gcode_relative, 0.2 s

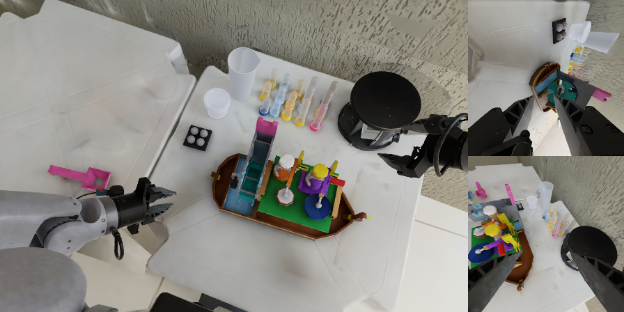R 489 -206 286, 33 57 -75, 91 -42 8, 82. L 242 219 144, 56 -52 -64, 71 -10 70, 32. Camera 100 12 897, 37 13 -92, 34 -94 0

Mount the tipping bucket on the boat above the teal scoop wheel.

T1 G91 G1 X1.3 Y-15.5 Z0.3 A-0.7 B-0.5 C-1.8 S82.3
T2 G91 G1 X-7.3 Y14.9 Z1.2 A1.3 B2.3 C0.6 S32.5
